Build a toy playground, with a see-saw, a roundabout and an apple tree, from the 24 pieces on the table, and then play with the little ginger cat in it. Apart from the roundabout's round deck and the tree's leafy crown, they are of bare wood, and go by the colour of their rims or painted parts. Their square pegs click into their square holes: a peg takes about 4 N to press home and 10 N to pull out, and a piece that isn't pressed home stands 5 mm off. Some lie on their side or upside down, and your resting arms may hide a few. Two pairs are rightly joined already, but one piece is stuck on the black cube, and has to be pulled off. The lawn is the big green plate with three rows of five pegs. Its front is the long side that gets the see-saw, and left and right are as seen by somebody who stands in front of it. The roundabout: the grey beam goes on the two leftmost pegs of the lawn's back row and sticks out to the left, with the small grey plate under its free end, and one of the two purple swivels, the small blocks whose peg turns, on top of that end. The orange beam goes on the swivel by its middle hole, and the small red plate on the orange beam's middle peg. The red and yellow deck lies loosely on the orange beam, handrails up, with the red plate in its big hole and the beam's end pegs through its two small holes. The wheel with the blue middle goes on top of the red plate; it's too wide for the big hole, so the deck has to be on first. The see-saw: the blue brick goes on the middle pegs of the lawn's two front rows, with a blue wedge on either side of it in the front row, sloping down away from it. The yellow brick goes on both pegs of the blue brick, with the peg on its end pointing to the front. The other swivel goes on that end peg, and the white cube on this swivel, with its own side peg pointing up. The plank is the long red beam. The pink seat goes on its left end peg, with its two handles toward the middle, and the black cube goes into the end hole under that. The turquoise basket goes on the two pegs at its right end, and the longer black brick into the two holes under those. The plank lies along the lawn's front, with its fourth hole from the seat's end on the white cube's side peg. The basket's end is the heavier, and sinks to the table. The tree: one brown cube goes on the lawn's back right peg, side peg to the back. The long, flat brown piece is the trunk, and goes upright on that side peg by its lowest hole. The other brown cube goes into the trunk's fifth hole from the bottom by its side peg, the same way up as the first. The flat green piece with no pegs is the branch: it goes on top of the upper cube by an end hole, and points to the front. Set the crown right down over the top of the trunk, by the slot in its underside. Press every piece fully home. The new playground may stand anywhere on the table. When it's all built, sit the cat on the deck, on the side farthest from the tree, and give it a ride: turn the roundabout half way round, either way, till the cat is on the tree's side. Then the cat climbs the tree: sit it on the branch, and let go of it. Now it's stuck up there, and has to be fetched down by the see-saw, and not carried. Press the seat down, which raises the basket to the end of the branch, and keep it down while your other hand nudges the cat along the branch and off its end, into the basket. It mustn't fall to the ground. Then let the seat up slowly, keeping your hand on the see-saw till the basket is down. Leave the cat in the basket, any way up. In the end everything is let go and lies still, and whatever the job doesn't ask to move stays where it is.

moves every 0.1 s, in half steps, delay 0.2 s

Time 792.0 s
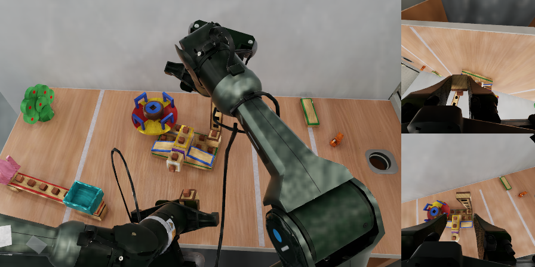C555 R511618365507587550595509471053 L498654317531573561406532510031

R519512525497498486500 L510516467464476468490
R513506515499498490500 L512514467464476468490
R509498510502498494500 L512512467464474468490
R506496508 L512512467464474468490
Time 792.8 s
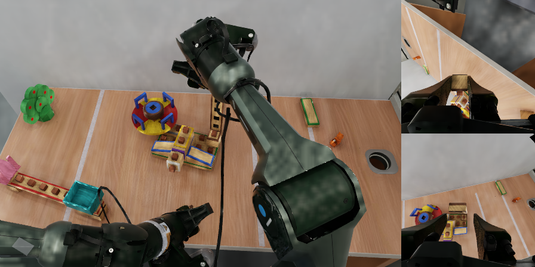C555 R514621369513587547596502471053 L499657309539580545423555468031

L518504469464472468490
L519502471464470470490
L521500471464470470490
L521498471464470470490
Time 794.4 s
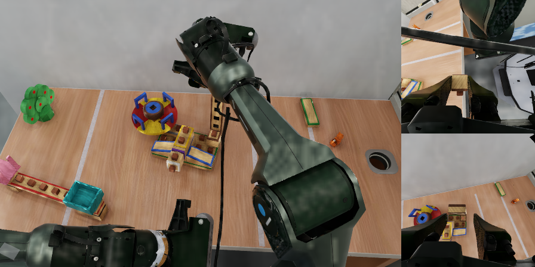C555 R514621370514587548596501472053 L507656295560578520495529404031

L521484489473478477490
L520484491475478479490
L522482493475480479490
L520482493477480479490
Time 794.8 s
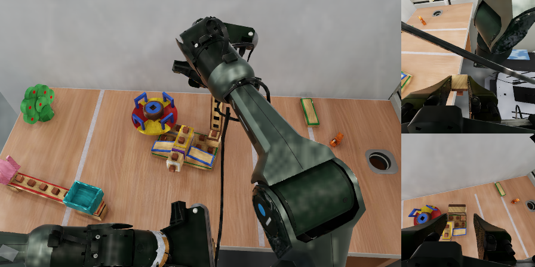C555 R514621370514587548596501472053 L509654294564575518511513402031

L522480493475480477490
L524478495473476475490
L522480495477480477490
L516484497483486483490
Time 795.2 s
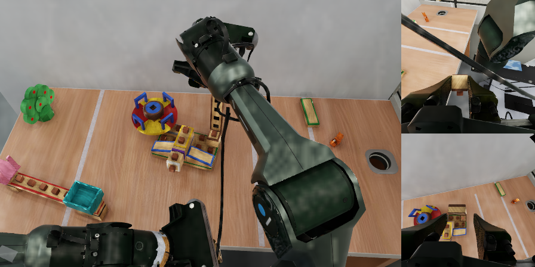C555 R514621370514587548596501472053 L511653292567572515522500402031

L512488499491492488490
L510490499495498490490
L510490499497498490490
L510490499500500492490
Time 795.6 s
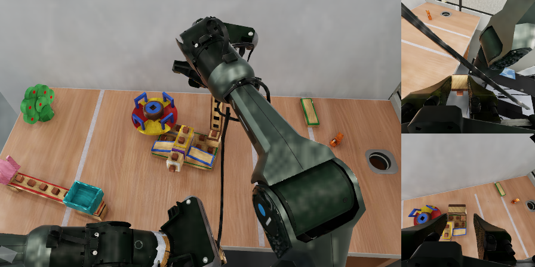C555 R514621370514587548596501472053 L511652292569571515528492404031

L508492502500500492490
L506494502
hold
hold
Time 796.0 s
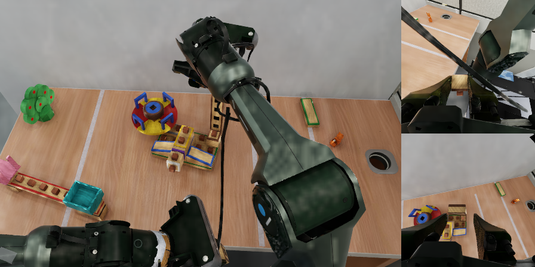C555 R514621370514587548596501472053 L513651292572568514528491404031

hold
L504496500490490495490
L510490497477480489490
L514484497467472484490
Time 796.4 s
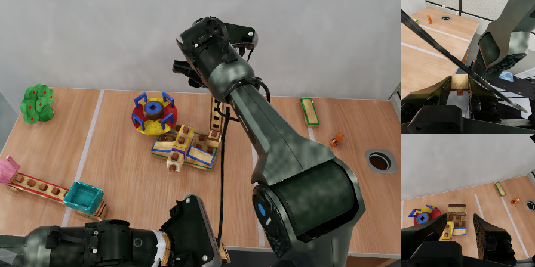C555 R514621370514587548596501472053 L513651292572568514528490404031

L514482499465470482490
L516480499465472482490
L516480501463470480490
L516480503463470480490
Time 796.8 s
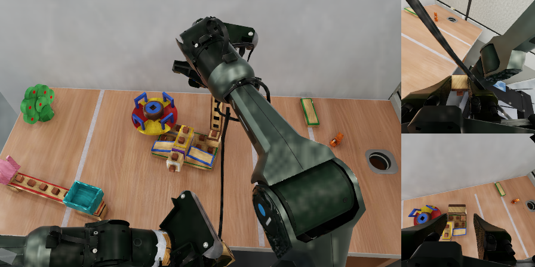C555 R514621370514587548596501472053 L515648292576563514540471413031

L514478505463470480490
L512480507463470482490
L512480507463470482490
L513478509461470480490
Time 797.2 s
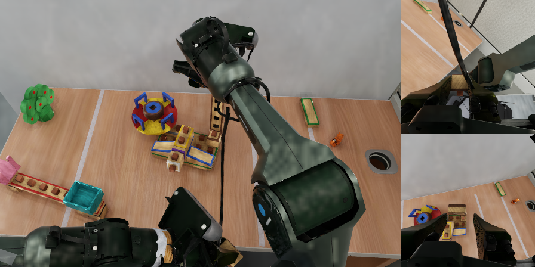C555 R514621370514587548596501472053 L517645292580558515549450429031

L515478511463470480490
L515478513463470480490
L513478513463470480490
L511480515463470482490
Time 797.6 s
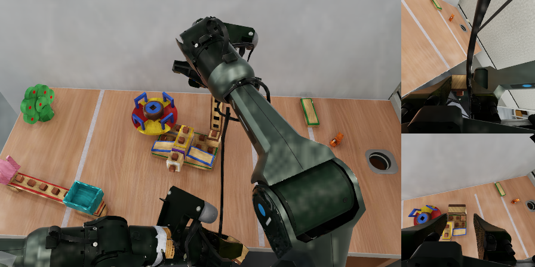C555 R514621370514587548596501472053 L519642293584552517553432449031

L511482515463470482490
L511482517463470482490
L511482519463470482490
L511482521463470482490
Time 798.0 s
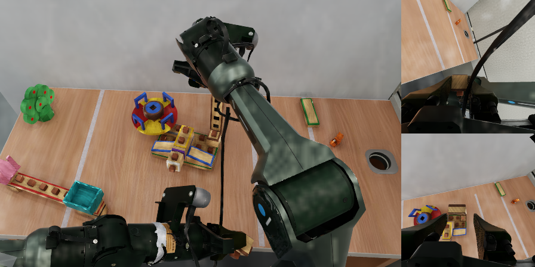C555 R514621370514587548596501472053 L521639296586547521551418473031

L511482521463470482490
L509482524463470482490
L509482524463470482490
L507482526465470482490
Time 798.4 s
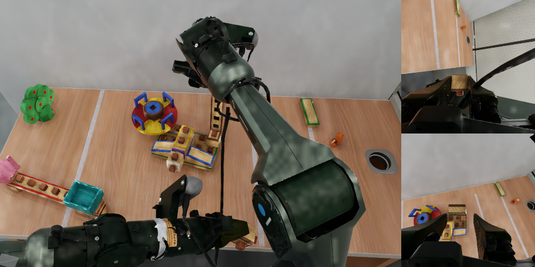C555 R514621370514587548596501472053 L522637299587543526545411498031

L507482526465470480490
L507484528465470480490
L507484528465470480490
L506486530465470482490
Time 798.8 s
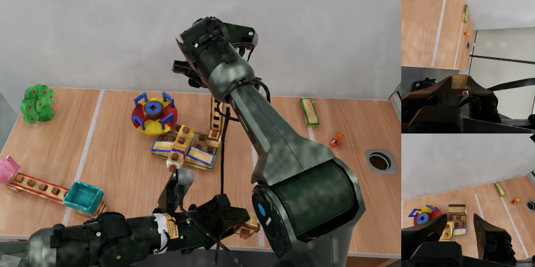C555 R514621370514587548596501472053 L522634303587539532533408522031

L504486532465468480490
L502486532465468480490
L502488532465468480490
L500490534467468482490
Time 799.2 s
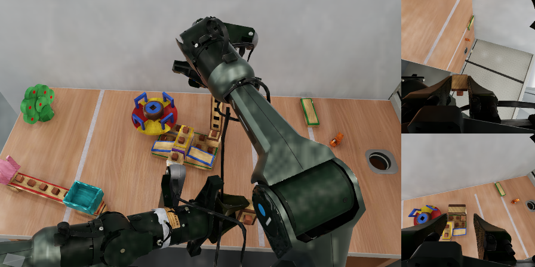C555 R514621370514587548596501472053 L523632307585536539517412544031

L500490534469470482490
L498492534469470482490
L498492534469470480490
L496494536469470480490
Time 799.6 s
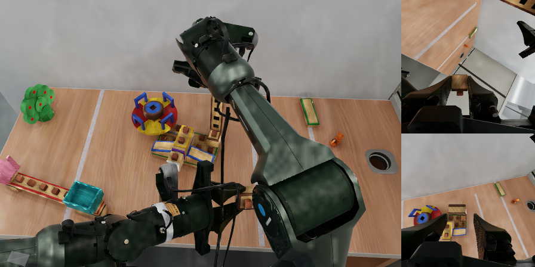C555 R514621370514587548596501472053 L522631313581534547498421561031

L496496536469468480490
L494496536469468480490
L492498536467468478490
L492500536467468478490
